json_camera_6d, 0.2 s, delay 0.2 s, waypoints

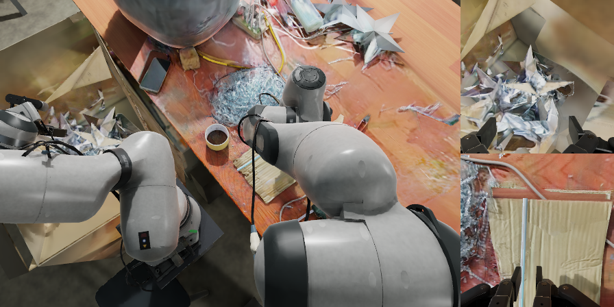R 170 -47 960, 3 32 95, 61 74 -27, 22. L -631 -85 1094, 9 -3 100, 97 22 -9, 89. Camera 966, 0 -34 -94
{"right": {"position": [0.170, -0.047, 0.960], "rotation": [0.791, -0.587, 0.176, 0.612, 0.745, -0.267], "gripper": 0.022}, "left": {"position": [-0.631, -0.085, 1.094], "rotation": [0.222, -0.974, -0.046, 0.971, 0.225, -0.087], "gripper": 0.089}}

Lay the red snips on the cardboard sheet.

{"right": {"position": [0.220, -0.059, 0.963], "rotation": [0.769, -0.610, 0.191, 0.639, 0.723, -0.262], "gripper": 0.041}, "left": {"position": [-0.634, -0.090, 1.040], "rotation": [0.234, -0.971, -0.049, 0.967, 0.238, -0.093], "gripper": 0.089}}
